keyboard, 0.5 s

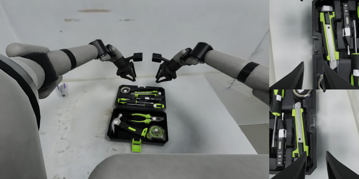R 117 449 520, -57 82 5, 10 1 100, 31. L -7 449 531, 57 82 -7, -11 -1 -99, 29. Base. Camera 543, 0 71 70, 100 1 0

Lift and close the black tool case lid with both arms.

R> a2 f34 w1 i1 q1 L> a7 f38 w2 q1 z2
